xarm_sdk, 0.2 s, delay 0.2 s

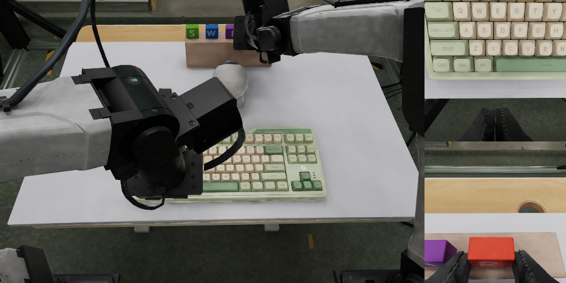R 536 -72 106, 81 1 -59, 0 -100 0, 29. L 158 92 100, 21 0 -98, 0 -100 0, 0. Camera -47 36 550, 54 -2 -84, -2 -100 1
right.set_servo_cartesian([536.4, -72.3, 105.7, -179.5, -54.1, -0.2])
right.set_gripper_position(307)
left.set_servo_cartesian([157.6, 92.1, 100.3, 179.9, -12.0, 0.0])
left.set_gripper_position(0)

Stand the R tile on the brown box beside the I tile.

right.set_servo_cartesian([537.3, -71.3, 97.9, -179.4, -54.3, 0.2])
right.set_gripper_position(203)
left.set_servo_cartesian([157.4, 92.3, 100.1, 179.9, -11.9, 0.0])
